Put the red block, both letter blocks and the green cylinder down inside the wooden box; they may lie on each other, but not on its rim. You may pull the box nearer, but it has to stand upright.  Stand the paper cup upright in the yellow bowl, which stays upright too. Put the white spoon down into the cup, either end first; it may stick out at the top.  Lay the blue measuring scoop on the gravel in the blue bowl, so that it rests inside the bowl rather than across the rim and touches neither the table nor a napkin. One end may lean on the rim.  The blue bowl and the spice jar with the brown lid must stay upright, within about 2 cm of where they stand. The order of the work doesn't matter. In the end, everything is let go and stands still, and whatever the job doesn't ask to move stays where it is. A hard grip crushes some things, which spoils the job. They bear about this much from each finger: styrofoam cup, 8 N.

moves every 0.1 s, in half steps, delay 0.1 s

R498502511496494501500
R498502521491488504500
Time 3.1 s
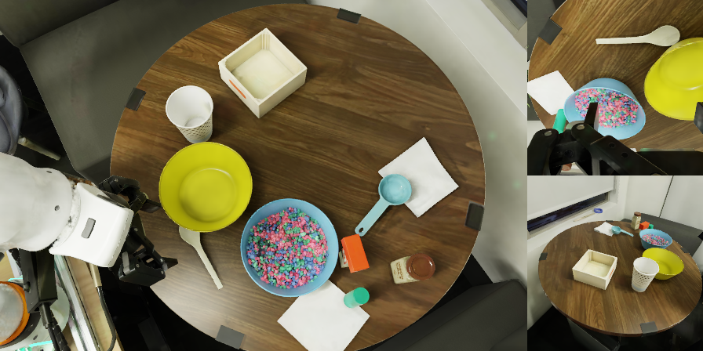C573 R466661276540592502466513593088e327602233

R495504540483478507500
R494504554476470511500
R496500564470464514500
R499498567466460515500
R501496569464458515500
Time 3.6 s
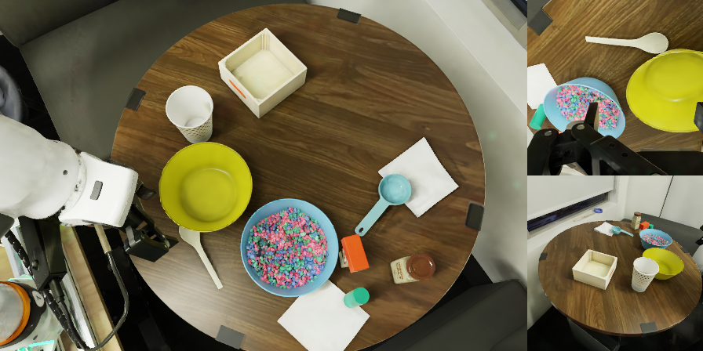C573 R464663284537593498452521585088e332598233

R501498569462458515500
R501498569463458517500
R503498571463458517500
R503496571463458517500
R505496570464458515500
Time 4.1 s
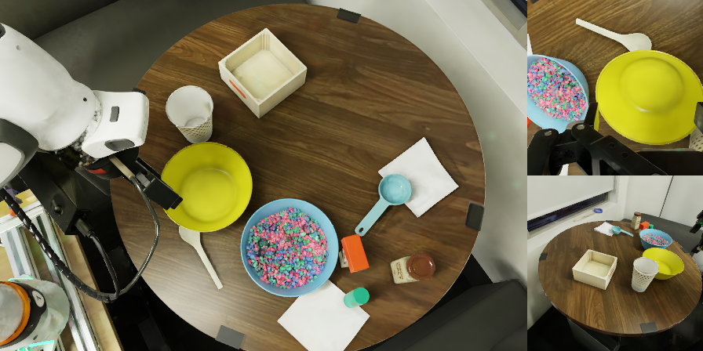C573 R462665297531594486430532564088e344591237

R504496573464458515500
R504496573464458515500
R504496573462460515500
R504496573462460515500
R504496575464460515500
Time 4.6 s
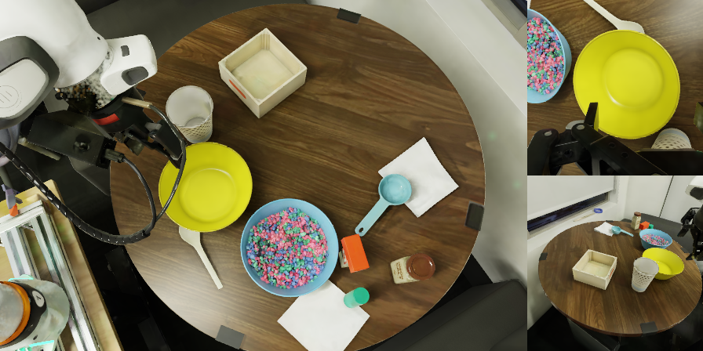C573 R461666310528592474414537536088e356586244

R506496574465458517500
R506496574465458517500
R506496574464460515500
R505496577464460515500
R505498578464460515500
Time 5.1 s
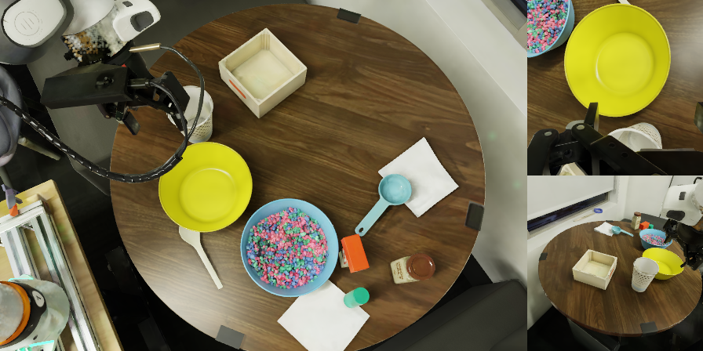C573 R459667322529588462406533505088e369583254

R505498578464460515500
R505500578464460515500
R507502578464460515500
R507502578464460515500
R506504574466462515500
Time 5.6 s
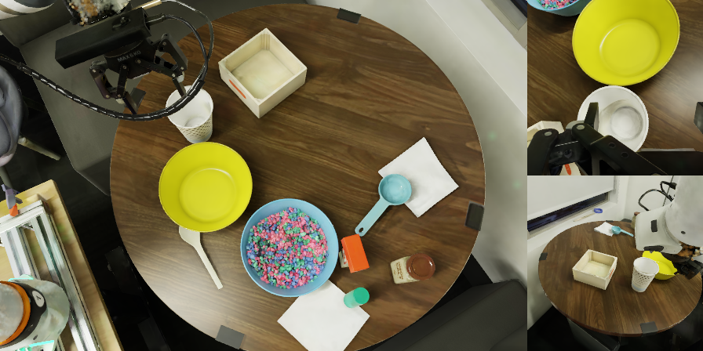C573 R458669335533581452406523474088e382584265

R505506570468464514500
R507504556476472511500
R507502548480478510500
R508500539481480508500
R507496535483482507500
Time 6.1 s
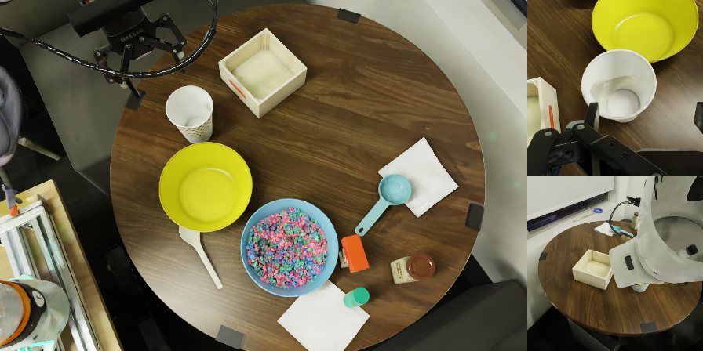C573 R458672345538576446413510453088e391588274

R506496531485484505500
R505496527487488505500
R505496526489488504500
R505496526489488504500
R505496524488488502500
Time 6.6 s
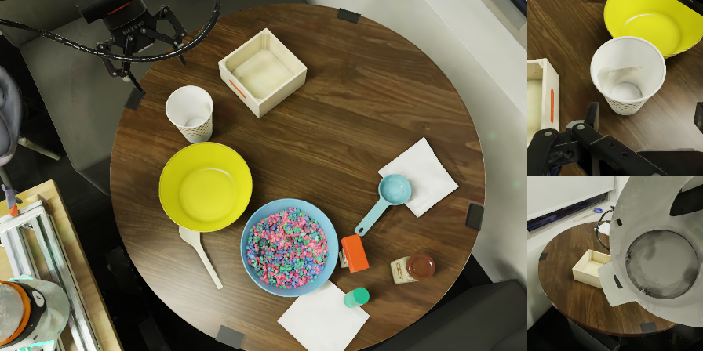C573 R458674349540573444417503444088e395590279

R504494520490492502500
R505492513494496501500
R506488509
R507486507
R505486505
